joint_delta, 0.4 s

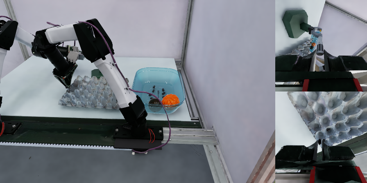R joints 64 122 109 -79 24 94, 212 47 98, 36 -20 -91, -50 -87 -1, 12. L joints -12 126 84 12 58 -81, 466 43 146, 28 -93 -25, 34 -15 93, 24. Camera -552 -333 565, 84 5 -55, 5 -100 0

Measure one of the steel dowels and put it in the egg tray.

R499505488512500501488 L500500500500500500476
